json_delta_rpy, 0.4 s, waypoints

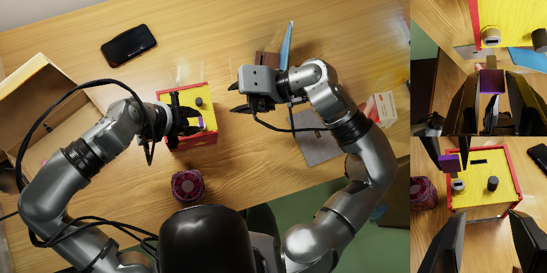R 305 -80 195, 7 78 -62, 100 -10 0, 36. L 271 -3 184, 2 -64 -77, 100 3 1, 21. Camera 97 10 942, 19 -3 -98, -15 -99 0

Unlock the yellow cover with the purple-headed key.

{"right": {"position": {"x": 0.0, "y": -0.1, "z": 0.0}, "grip": 0.43}, "left": {"position": {"x": 2.0, "y": 1.5, "z": -3.1}, "rotation": {"roll": 0.0, "pitch": 0.3, "yaw": 0.7}, "grip": 0.00}}
